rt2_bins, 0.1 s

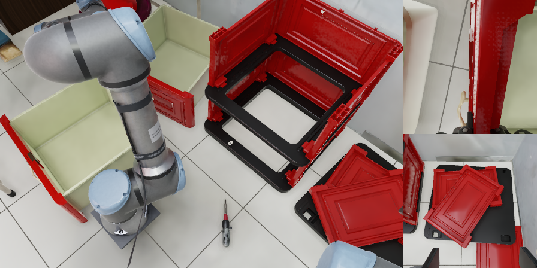R 381 -328 504, 46 -1 -89, 0 -100 1, 87. L 356 660 180, 9 -34 -94, 97 26 -1, 14. Camera -36 -115 1119, 36 36 -86, 71 -71 0

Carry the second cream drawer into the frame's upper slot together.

0 128 128 128 128 128 128 1 127 127 128 128 128 128 255
